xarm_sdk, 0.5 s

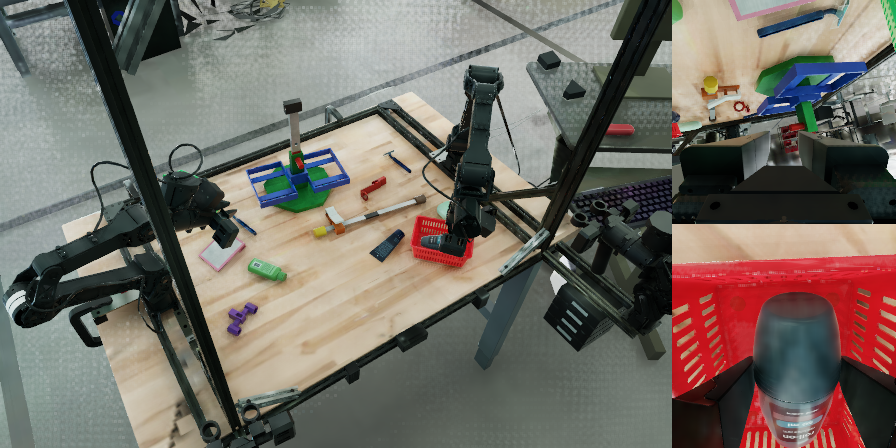R -236 -227 46, 5 4 -100, -65 76 -1, 45. L 67 230 153, 29 -82 -49, 95 20 22, 23. Camera -791 462 1036, 57 -36 -74, -53 -85 0
right.set_servo_cartesian([-235.7, -226.6, 46.1, -179.5, 3.7, -139.6])
right.set_gripper_position(483)
left.set_servo_cartesian([67.2, 229.6, 153.3, 156.0, 57.3, 81.3])
left.set_gripper_position(247)

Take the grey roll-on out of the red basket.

right.set_servo_cartesian([-234.7, -227.7, 102.8, -179.3, 3.9, -139.6])
right.set_gripper_position(0)
left.set_servo_cartesian([67.2, 229.6, 153.3, 155.9, 57.4, 81.2])
left.set_gripper_position(244)
